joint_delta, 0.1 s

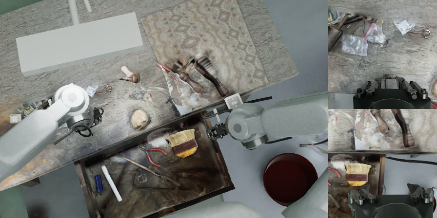R joints 52 37 -129 122 134 -10 36, 334 -256 78, 18 3 -98, 17 -99 0, 89. L joints -5 -50 62 -91 -150 22 -72, 445 148 62, 5 1 -100, 22 -98 0, 33. Camera 118 -10 1330, 25 -6 -97, -24 -97 0

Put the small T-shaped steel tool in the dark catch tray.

R500500500500500500500501 L509511513442520494498467
